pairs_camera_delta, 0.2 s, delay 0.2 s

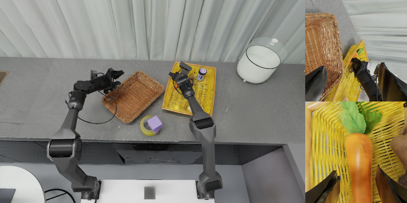R 174 -145 1059, 10 -22 97, 86 50 2, 39. L -175 -124 865, 62 -38 69, 35 -65 -67, 63. Camera 874, 1 -53 -84

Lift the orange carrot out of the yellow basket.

R: position x=+2 y=+7 z=+17 rotation rx=-2.0 ry=+1.0 rz=+0.0 grip=-39 | L: position x=+2 y=+1 z=-7 rotation rx=+0.5 ry=+0.7 rz=+0.7 grip=-1
